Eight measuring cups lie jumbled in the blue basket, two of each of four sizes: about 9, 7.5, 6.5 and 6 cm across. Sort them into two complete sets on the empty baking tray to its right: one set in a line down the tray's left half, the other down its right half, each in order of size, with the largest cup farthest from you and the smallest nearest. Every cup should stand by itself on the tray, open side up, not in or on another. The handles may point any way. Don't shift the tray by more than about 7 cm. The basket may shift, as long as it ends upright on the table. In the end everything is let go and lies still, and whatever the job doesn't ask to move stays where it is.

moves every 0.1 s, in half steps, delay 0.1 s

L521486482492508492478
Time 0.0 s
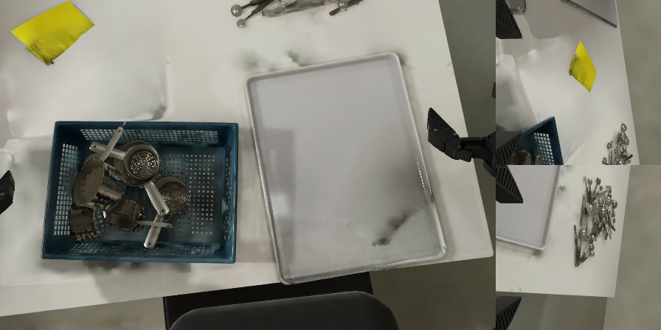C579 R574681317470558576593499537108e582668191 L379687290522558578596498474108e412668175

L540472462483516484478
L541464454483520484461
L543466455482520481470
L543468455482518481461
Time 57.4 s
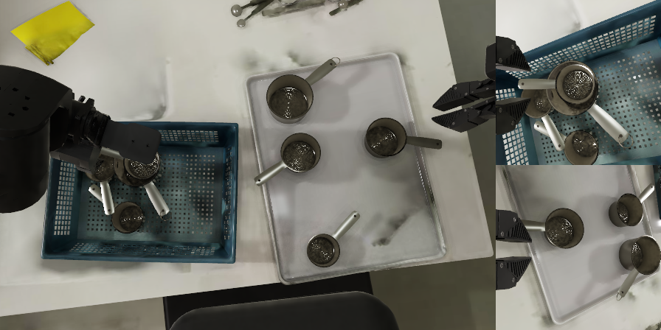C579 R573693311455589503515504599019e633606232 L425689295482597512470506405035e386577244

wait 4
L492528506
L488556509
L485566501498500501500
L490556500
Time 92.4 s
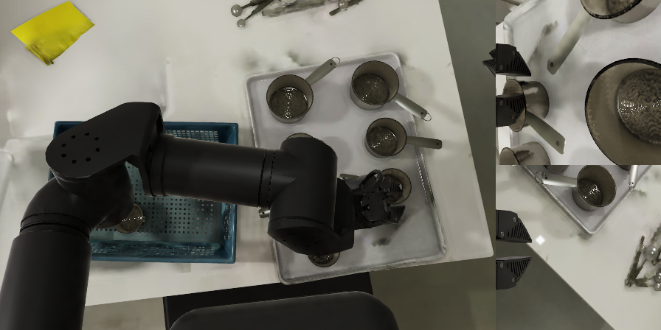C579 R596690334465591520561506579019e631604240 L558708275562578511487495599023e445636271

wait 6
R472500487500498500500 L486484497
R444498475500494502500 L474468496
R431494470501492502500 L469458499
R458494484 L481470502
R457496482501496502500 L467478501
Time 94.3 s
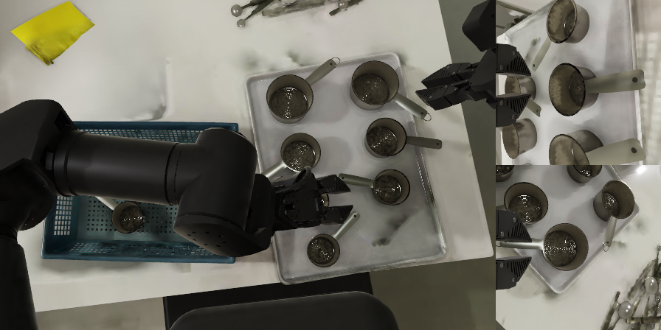C579 R565690321460590518552507585019e631604240 L531697274561578511487496599023e419631269

R446496477 L443488497
R431496470500494502500 L429488504
R455496481500494502500 L456490502
R455494483501494502505 L456490502
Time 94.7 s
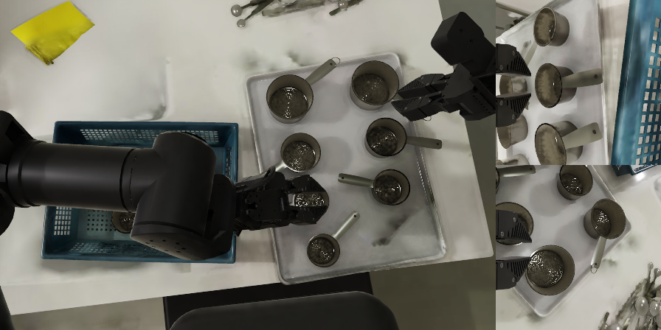C579 R554690316458589516550508586019e630604243 L520696273561578511487496599023e407629265

R444496477502494500505 L442488501
R429496469501492502500 L431488505
R455496481501494502500 L459490501
R457496482501494502500 L456490502
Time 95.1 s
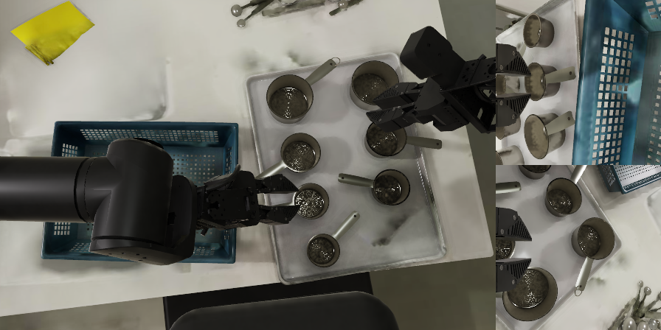C579 R543689311456588515546507588023e628605247 L509694273561578511487496599023e396625258

R444496477501494502500 L442486501
R430496467501492502500 L429486504
R455498479e487520522 L457490500
R456498478500494502500e487524522 L457492500e465494457
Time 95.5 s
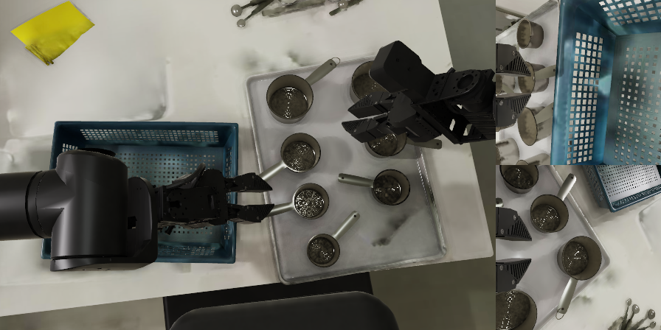C579 R533688307454588515543507590023e626606252 L497692274561578511487496599023e386622249

R442500474 L443490499e454488440
R430498465500492502500 L430490502
R455498479501494502500 L457492500
R457498480501494502500 L457492500
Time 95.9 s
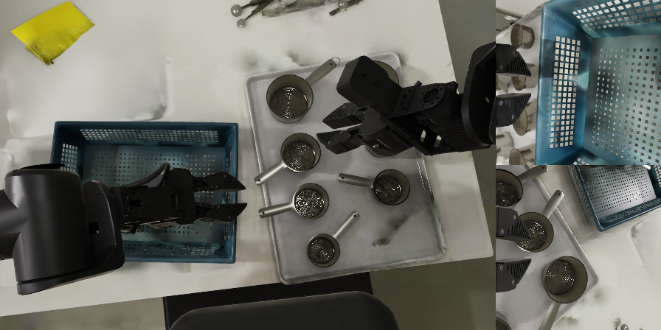C579 R522688302452587513539507592023e622611258 L486690274561578511487496599023e377619238

R444498475501494502500 L443490499
R430496465500492502500 L430490502
R456498478 L457494500
R455500479500494500500 L457492500
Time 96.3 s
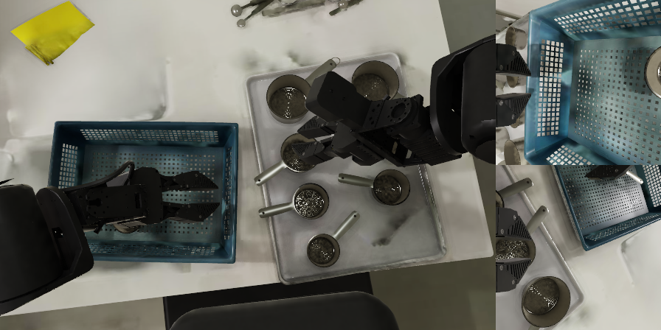C579 R511688297451586512536508593023e617614264 L475689274561578511487496599023e371615224

R446500477502494500500 L443490499
R431498468501492502500 L428490502
R457498480e473526520 L455494500
R456498478500496502500e469528519 L454494502
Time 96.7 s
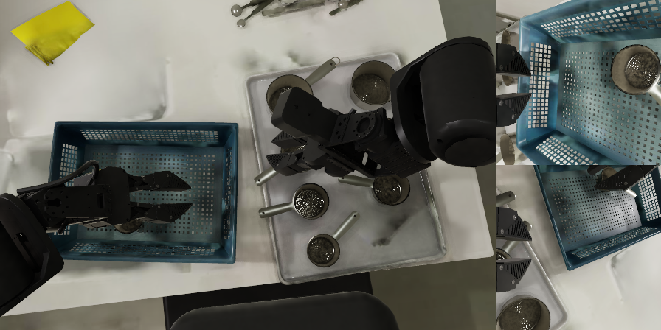C579 R500687293450586511532507594023e610617271 L463687273561578511488496599023e368611211

R444498477500494502500 L442490501
R431498468499492504500 L427490506
R457500480 L454494504
R456500478500496502500 L454496504
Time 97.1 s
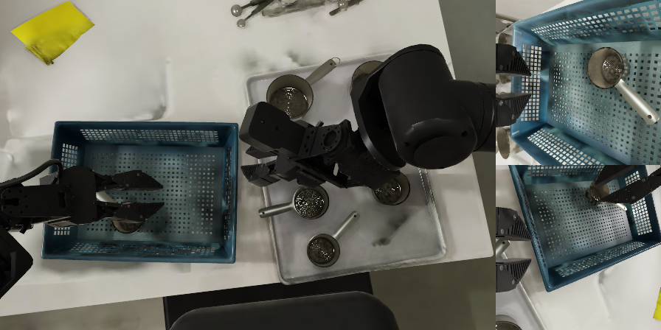C579 R489687288448585509529507596023e601622276 L452685274561578511488496599023e367609200

R444498477501494502500 L443492499
R431498468501492502500 L427492504
R457498480 L454494504
R455498479500494502500e458522513 L460508503e502484484
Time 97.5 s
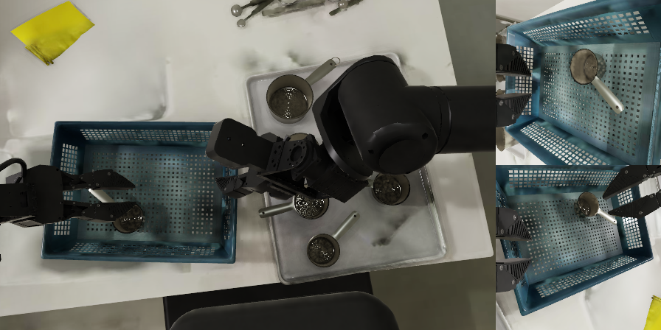C579 R478687283446584508525507597023e592625281 L441683274562578511488496599023e368606191

R443498479501494502500e445526514 L454518502e503484486
R431498468501494502500 L440528501
R458498478 L463518500
R458498478500494502500 L486508499
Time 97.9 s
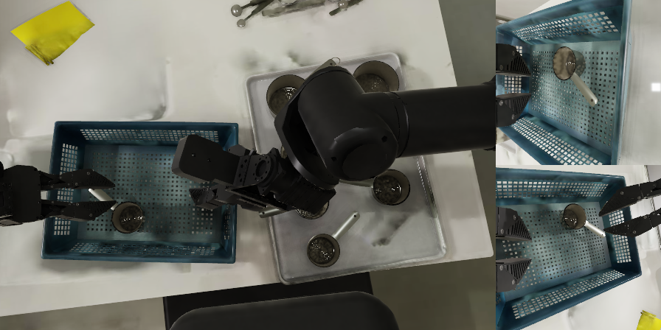C579 R468687279445583507522506597023e581629284 L432686274561578512488495599023e368604189

R443498479500494502500
R436498473501494502500
R457498482
R466506488
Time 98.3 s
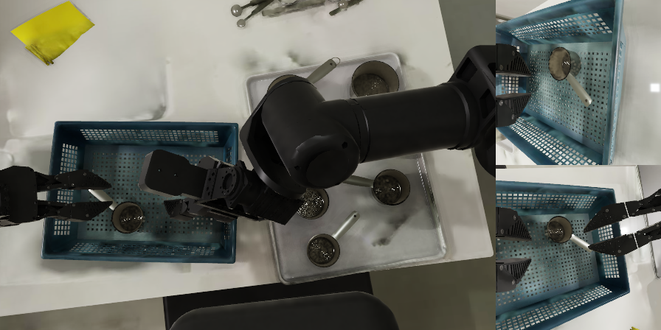C579 R457686274443582505518506598023e572631285 L431687274561578512487495599023e368604188

R469514493500498500500e468520495
R471516491e473520494
R477512493
R482508496500498500500
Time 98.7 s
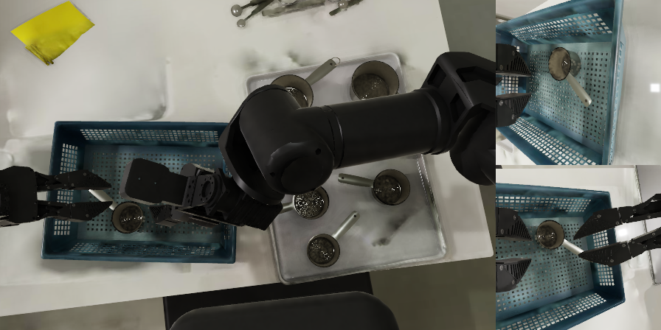C579 R451689272443582504517506598023e565634285 L431687274561578511487495599023e368604188

R486508497
R488508497
R491506496
R491506496
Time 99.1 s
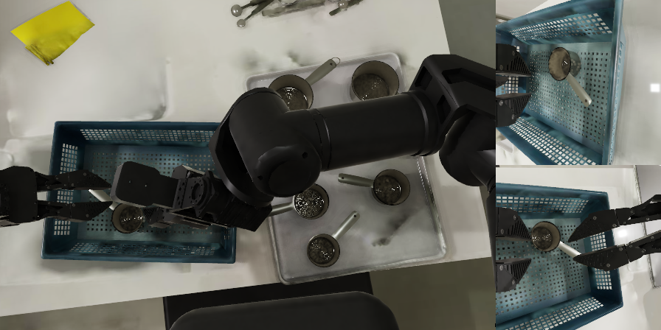C579 R448690272443582504516506599023e563634285 L431687274562578511487495599023e368604188

R490506498
R492506498500498502500
R494502499
hold
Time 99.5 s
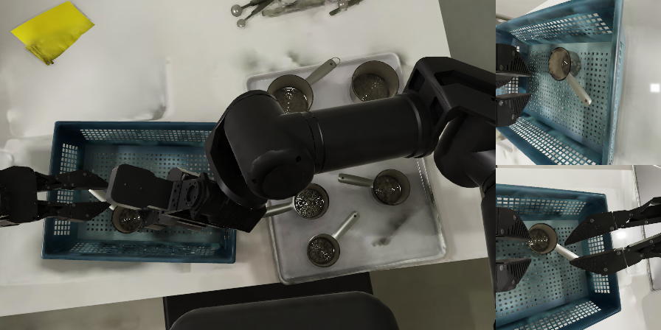C579 R446691271443582503515507599023e561635285 L431687274562578511487495599023e368604188

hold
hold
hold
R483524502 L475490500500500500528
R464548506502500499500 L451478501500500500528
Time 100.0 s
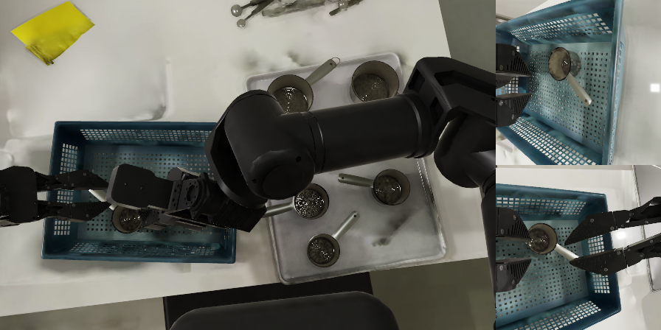C579 R445692271442582504515506599023e560636285 L430687274562578511488496599026e369604188

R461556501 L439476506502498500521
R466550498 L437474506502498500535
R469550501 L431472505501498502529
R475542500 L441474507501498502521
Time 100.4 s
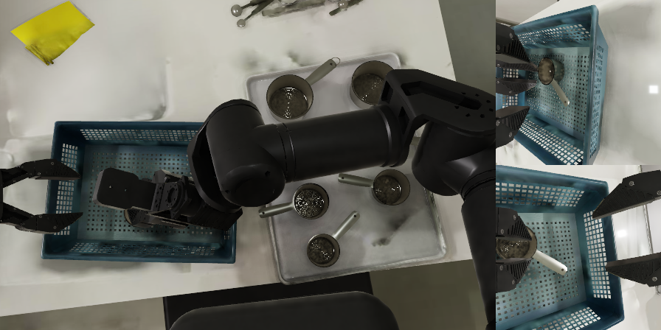C579 R438702272443582504515505599023e554639283 L419682273562578510488496599064e369602184

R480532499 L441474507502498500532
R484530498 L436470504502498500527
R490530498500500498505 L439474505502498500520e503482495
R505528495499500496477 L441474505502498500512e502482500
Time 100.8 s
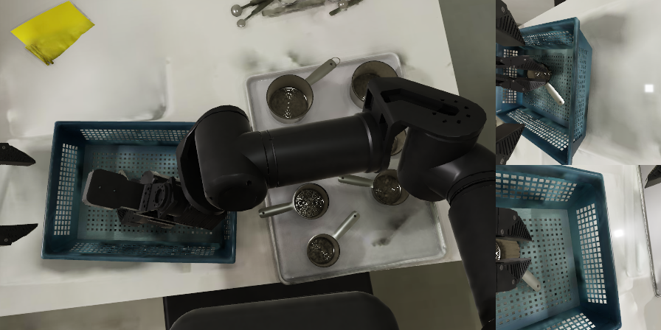C579 R431705273441580505515505599023e550640281 L407677274562578511488496599099e370601181

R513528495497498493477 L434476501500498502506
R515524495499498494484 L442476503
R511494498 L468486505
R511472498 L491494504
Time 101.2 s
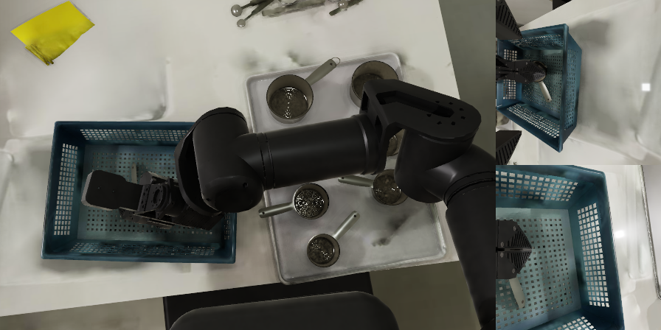C579 R432707273442581504515506599000e549640281 L397673274562578511487496599107e370599181

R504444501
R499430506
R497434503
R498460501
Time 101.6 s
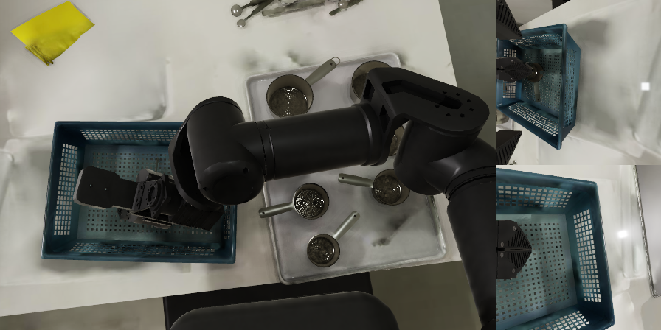C579 R433698272444582504515506599000e548637283 L396672274562578511487496599107e370599181

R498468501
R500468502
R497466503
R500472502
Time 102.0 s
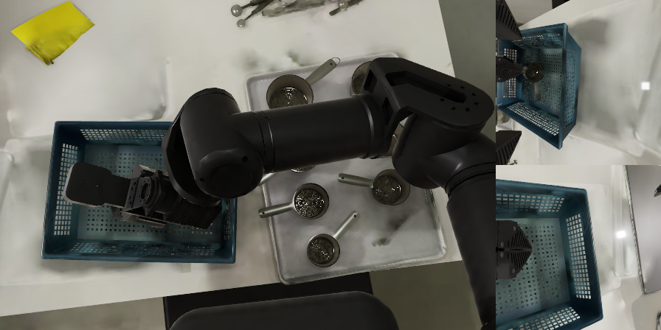C579 R433691272443582504515505599000e548634284 L396672274562578512487495599107e370599181

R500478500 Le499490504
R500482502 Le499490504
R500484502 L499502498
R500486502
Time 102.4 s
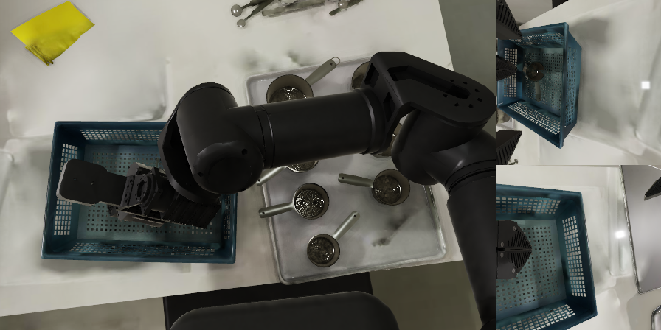C579 R433687272443582504515505599000e547632285 L396672274561578512487495599107e370598181

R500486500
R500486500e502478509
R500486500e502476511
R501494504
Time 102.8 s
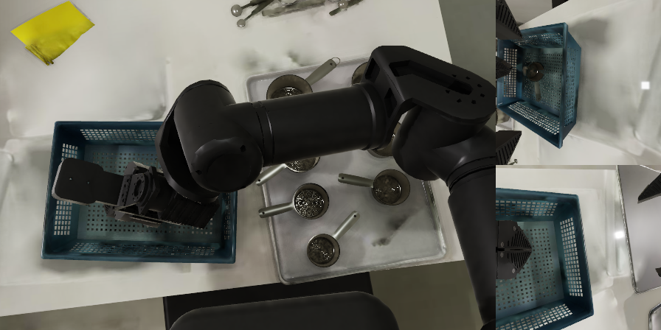C579 R433685272443582504515506599000e547630286 L396672274561578512487495599107e370598182

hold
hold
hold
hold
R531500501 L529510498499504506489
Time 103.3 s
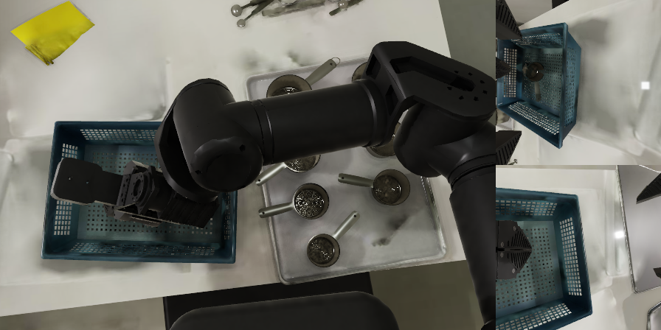C579 R433684272443582504514505599000e548629287 L396672274561578512487495599107e370598182

R558500499 L558518499500508510489
R564500498 L570516498500510510490
R564500498 L569516495500510510483
R568500497 L571518496500510510487
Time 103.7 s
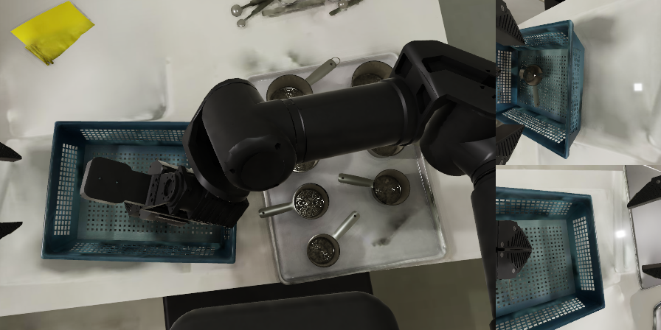C579 R443684272443582504515505599000e557630287 L406675274556582509491495600095e370598183

R566500499 L569518495500510510491
R564500498 L570518498500510510487
R568498497 L572518498499510512490e491504537
R566500497 L569516495500510510492e493508541
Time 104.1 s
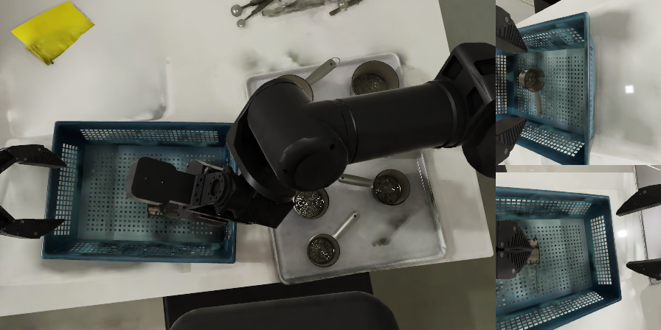C579 R456684272443582504515505599000e570630286 L419679274550587505497495600080e369600187

R564500498 L569516495500510510495
R564500498e563508476 L568518497499508512500
R560498499e559508475 L564514496502510511500
R537498498 L542508497501506504500
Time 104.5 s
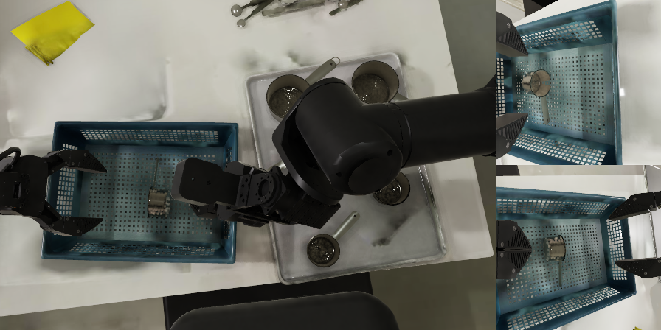C579 R469684272443582504515505599000e583630282 L432683273542591502503496600074e367604197

R531500499 L529514498500504502500
R531500499 L524520501
R531500499 L525522498500502502500
R525500500 L519520496
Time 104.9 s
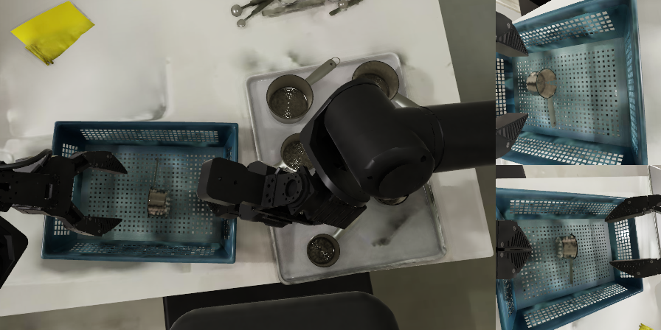C579 R476684272443582504515505599000e591630279 L438686273540591502506496600073e367608204

R521500499 L517514496500502502500
R516500500 L513512497
R515500499 L511510498
R513500499 L509510498
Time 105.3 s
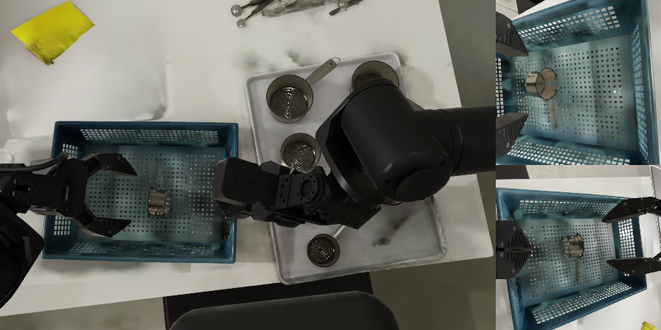C579 R480684272443582504515505599000e595629277 L441689273539592501507496600073e368611207

R513500499 L509508498500502502500
R513500499 L511508498
R511500498 L511508498
R506500499 L505506497
